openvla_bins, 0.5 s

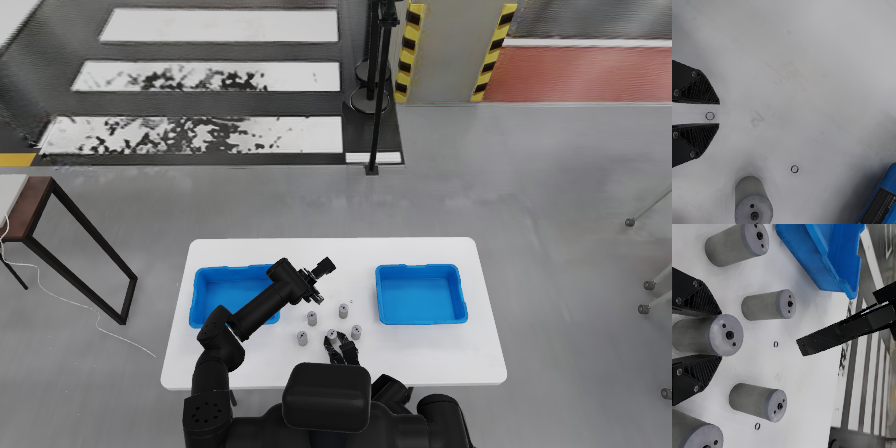R -12 405 1444, -38 -39 84, 90 -35 25, 35. L -66 270 1506, 26 36 90, 61 66 -44, 19. Camera 1458, 1 -56 -83

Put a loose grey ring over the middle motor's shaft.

128 128 128 128 128 128 66 133 134 140 128 121 118 48
